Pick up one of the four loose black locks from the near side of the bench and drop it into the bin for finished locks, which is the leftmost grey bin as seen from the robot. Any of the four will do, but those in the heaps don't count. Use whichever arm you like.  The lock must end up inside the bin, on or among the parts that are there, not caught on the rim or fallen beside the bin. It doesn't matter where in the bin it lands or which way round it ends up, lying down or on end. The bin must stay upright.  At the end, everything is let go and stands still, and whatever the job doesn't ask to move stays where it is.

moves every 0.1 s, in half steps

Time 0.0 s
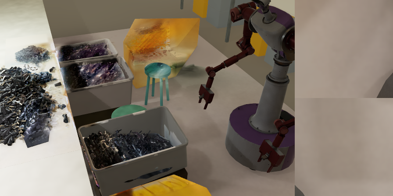C534 R620893793482598493470501595093e709776831 L695889613477597493467499594092e789768639 E500537

R499500508e501500504
R498500531501504498500e499496516 L511504506
R495500566503508499500e494492536 L511504504
R491498602507512498500e492486556 L508502503
R489494633509514499500e488478572 L506502502
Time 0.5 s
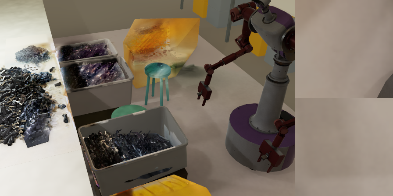C534 R618893810483598497476498597093e707773840 L695889613477597493467499594092e788768639 E500537

R482482659509516499500e486470586 L505502504
R478470683509520499500e481460599 L503502503
R467454698511522499500e474448607
R455434708512524502500e468436614
R443412711513524504500e463420616
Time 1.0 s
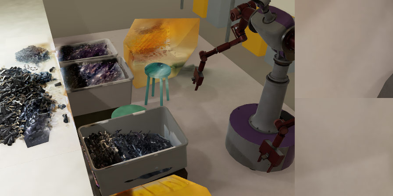C534 R610881860483598510497489599093e700759867 L695889613477597493467499594092e788768639 E500537

R433390710513522506500e456406616
R419366701511522510500e449392614
R404344685511522512500e441380605
R390326661509518511500e433370593
R379310634508516513500e427360579
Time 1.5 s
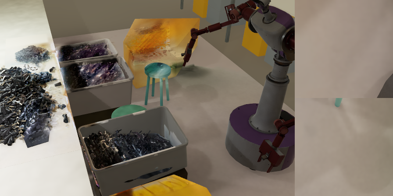C534 R586842908478595523518481596093e684729893 L695889613477597493467499594092e788768639 E500537

R371300600507514517500e422354562
R364294566505510516500e419350546
R361294531503506516500e412352529
R362298498501502515500e412354510
R367310463499500515500e411360495
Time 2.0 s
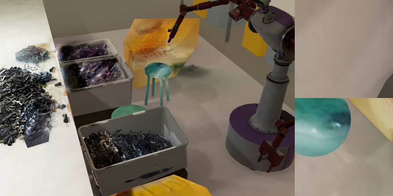C534 R550789919466590528530482594093e663692902 L695889613477597493467499594092e788768639 E500537

R373322434497498514500e414366479
R383342410496496511500e416378467
R396360395495494509500e419392458
R410380385496492507500e427406452
R424400381494492504500e433418450
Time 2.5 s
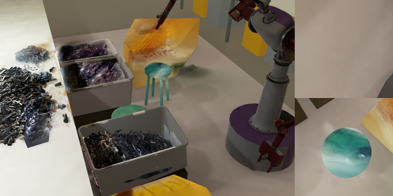C534 R523751894457587523528489595093e643663893 L695889613477597493467499594092e788768639 E500537

R440418383495494503500e441430449
R455438396496494501500e452444454
R466454413496494501500e462458462
R478468435e474472472
R488484460498496499500e484486484
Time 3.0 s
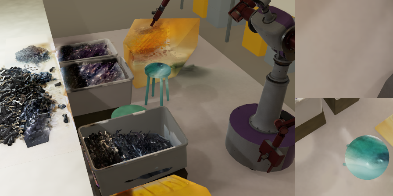C534 R513737871455587518525493597093e632650883 L695889613477597493467499594092e788768639 E500537

R495496484e496496494
R499502496
hold
R501502496
R501502496
hold
B505499503
B510497507
B514496510
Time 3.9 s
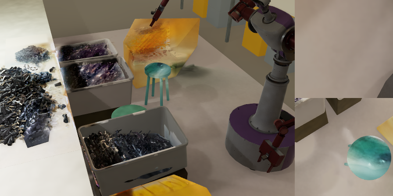C534 R511737869455588517523493597093e630650881 L695889612477597493466499594092e788768639 E500537

B517494512
B519493514
B519493515
B519493515
B519493515
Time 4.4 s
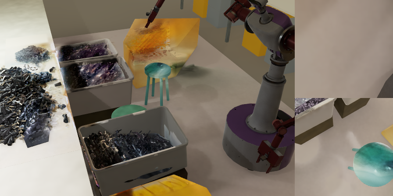C534 R501737862455588516520493598093e619650878 L693889611477597492463499593092e785768641 E500537

B519493515
B519493514
B519493515
B519493515
B519493515
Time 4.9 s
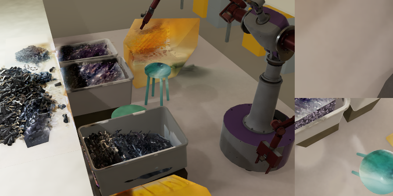C534 R490737854454588514517493598093e608650874 L691889610477597491460499592092e782768642 E500537

B519493515
B519493515
B519493515
B518493514
B518493515
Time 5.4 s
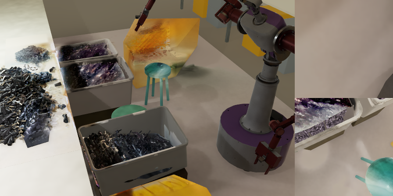C534 R480737845454588513513493599093e597650869 L689889608478597490457499590092e779768644 E500537

B518493515
B519493515
B519493515
B519493515
B519493515
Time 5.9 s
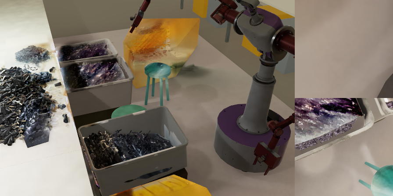C534 R470737836453588511510493599093e586650864 L687889607478597489454499589092e775768646 E500537

B519493515
B519493515
B519493514
B519493514
B518493515
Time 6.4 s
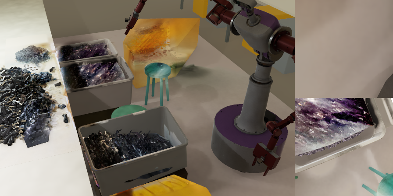C534 R460737827453588509507493600093e575650859 L685889605478597489451499587092e772768647 E500537

B518493515
B518493515
B519493515
B519493515
B519493515
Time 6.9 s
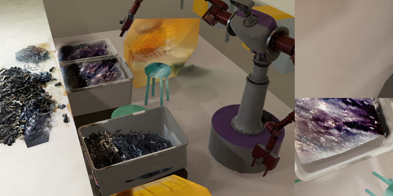C534 R450737817453588508503493600093e564650853 L683889603479597488448499585092e769768648 E500537

B519493515
B519493515
B519493515
B519493515
B518493514
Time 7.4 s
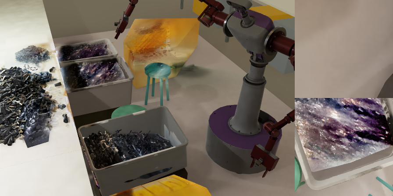C534 R441737807452588506499493600093e554650847 L682889601479597487445499583092e766768649 E500537

B518493514
B518493515
B518493515
B519493515
B519493515
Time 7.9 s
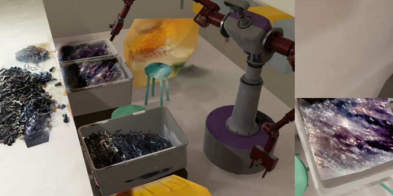C534 R433737796452588504496493600093e544650841 L680889600480597487442499581092e762768650 E500537

B519493515
B519493515
B519493515
B518493515
B518493515
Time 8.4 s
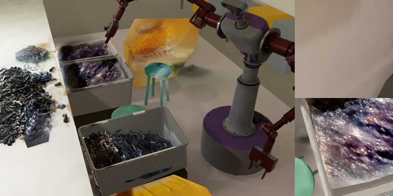C534 R424737786452588503493493599093e534650834 L679889598480597486439499579092e759768651 E500537

B518493514
B518493514
B519493514
B519493515
B519493515
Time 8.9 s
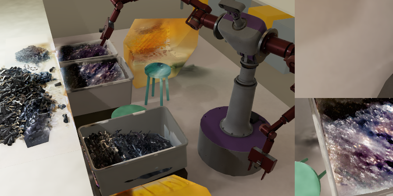C534 R417737775452588501489493599093e525650827 L677889596481597485437499577092e755768652 E500537

B519493515
B518493515
B518493515
B518493515
B519493515
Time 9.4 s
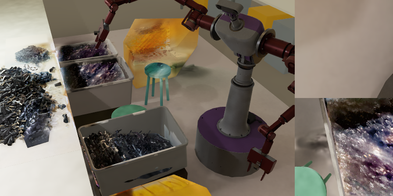C534 R409737764452588499486493599093e515650819 L676889594481597484434499575092e752768653 E500537

B519493515
B519493515
B519494515
B519494515
B519494515
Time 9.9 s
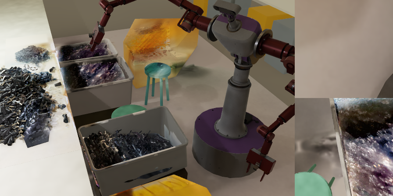C534 R402737753452588498482493598093e506650812 L674889592482597484431499573092e748768654 E500537

B519494515
B519494515
B519494514
B519495514
B519495514
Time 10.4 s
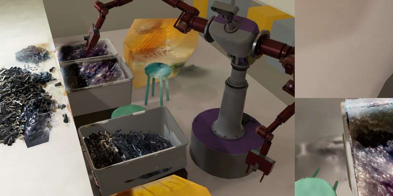C534 R395737741452588496479493597093e497650804 L673889590482597483429499570092e745768654 E500537

B519495515
B519494515
B519494515
B520494515
B520494515
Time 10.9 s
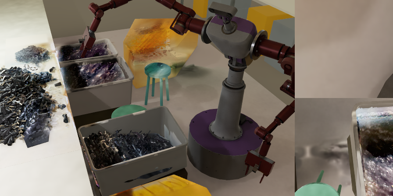C534 R389737729452588494475493597093e488650796 L671889588483597483426499568092e741768655 E500537

B520495515
B519495515
B519495515
B519494515
B519494515
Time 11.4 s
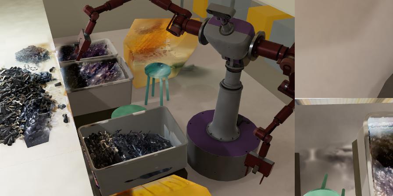C534 R383737717453588493472493596093e480650787 L670889586483597482424499565092e738768655 E500537

B519494515
B519494515
B519494515
B519494515
B519495515
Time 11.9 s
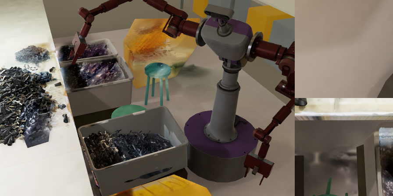C534 R377737705453588491469493595093e472650778 L669889584484597481422499562092e734768655 E500537

B520495515
B520495515
B520494515
B519494515
B519494515
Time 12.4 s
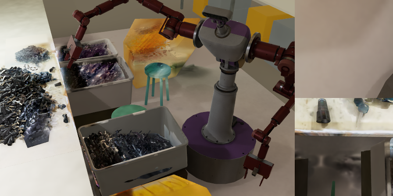C534 R372737692453588489465493594093e464650768 L668889581485597481420499560092e731768655 E500537

B519494514
B519494514
B519494515
B519494515
B515496511
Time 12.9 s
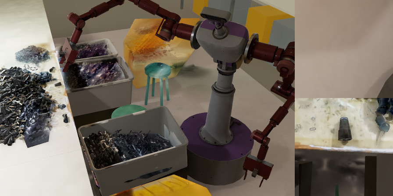C534 R368737680454588488462493592093e457650760 L667889579485597480418499557092e727768655 E500537

B510497507
B506499504
hold
hold
hold
